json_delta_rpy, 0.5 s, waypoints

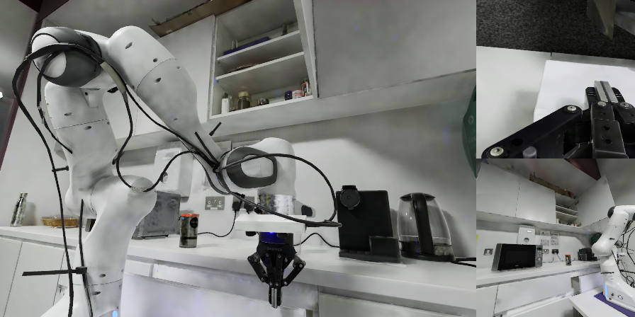R 138 -397 365, 1 1 -100, -8 100 1, 0. Camera -373 -580 529, 85 47 25, 48 -88 3

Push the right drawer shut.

{"arm": {"position": {"x": 22.7, "y": -0.6, "z": -35.6}, "rotation": {"roll": -0.8, "pitch": -2.4, "yaw": -3.7}}}
